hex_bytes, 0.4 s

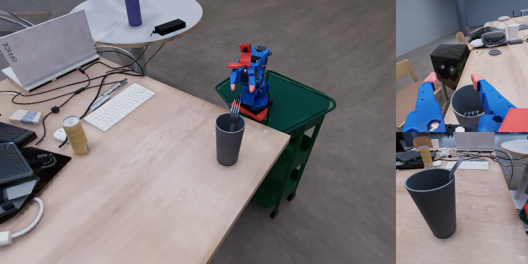R 110 480 675, -39 -1 -92, -91 15 38, 50. Camera 724, 0 69 72, 100 1 0

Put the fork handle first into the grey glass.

7F98018067E67EC800914
